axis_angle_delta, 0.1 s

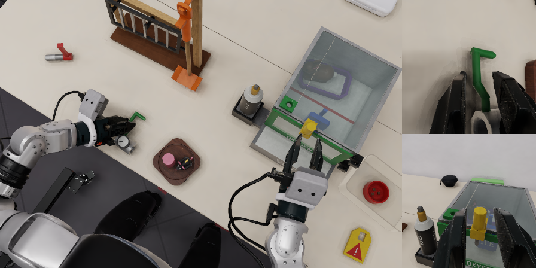R 356 -121 227, 97 26 -1, 26 -97 4, 27. L 250 226 22, 68 -41 -61, -5 -86 51, 26. Camera 145 -36 849, 20 12 -97, 52 -85 0

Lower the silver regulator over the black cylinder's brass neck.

right position: 0.0 0.0 0.0; rotation: -0.03 -0.90 0.44 0.1; gripper: 2.8
left position: 0.2 0.2 -0.2; rotation: 0.82 0.09 0.56 0.7; gripper: 0.0
